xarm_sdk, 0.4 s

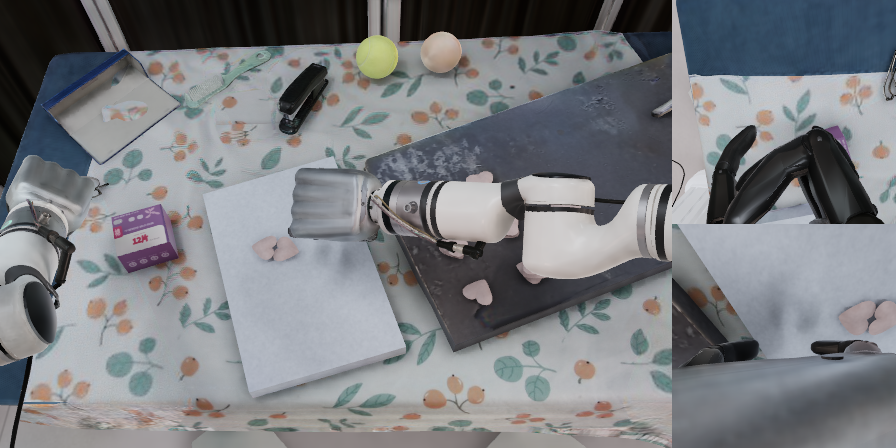R 404 79 62, 10 -1 -99, 10 100 0, 45, tips -14 92 126, -24 130 141, -27 82 85, -45 82 84, -55 84 61. L 371 417 105, -13 11 -99, 99 -2 -13, 54, tips 32 86 125, 48 131 135, 39 81 78, 58 80 75, 65 81 52. Camera 21 16 740, 50 8 -86, 4 -100 -7
right.set_servo_cartesian([404.4, 79.0, 61.5, -179.9, 5.9, 174.5])
right.set_gripper_position(396)
right.move_thumb(-14.1, 92.0, 126.3)
right.move_index(-24.3, 130.1, 140.7)
right.move_middle(-26.7, 81.6, 85.1)
right.move_ring(-45.2, 82.2, 84.2)
right.move_little(-55.0, 83.7, 61.5)
left.set_servo_cartesian([370.5, 417.0, 104.9, -172.2, -6.2, 88.0])
left.set_gripper_position(481)
left.move_thumb(31.6, 86.3, 124.8)
left.move_index(48.2, 130.9, 134.8)
left.move_middle(38.9, 81.2, 77.9)
left.move_ring(58.3, 79.9, 75.3)
left.move_little(64.7, 80.9, 52.5)

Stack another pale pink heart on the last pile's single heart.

right.set_servo_cartesian([411.4, 109.0, 59.6, -180.2, 5.8, 174.8])
right.set_gripper_position(393)
right.move_thumb(-14.0, 92.2, 126.1)
right.move_index(-24.3, 129.8, 140.6)
right.move_middle(-26.6, 81.6, 85.0)
right.move_ring(-45.2, 82.2, 84.1)
right.move_little(-55.0, 83.6, 61.6)
left.set_servo_cartesian([370.5, 417.3, 104.9, -172.2, -6.2, 87.9])
left.set_gripper_position(496)
left.move_thumb(31.3, 87.1, 124.0)
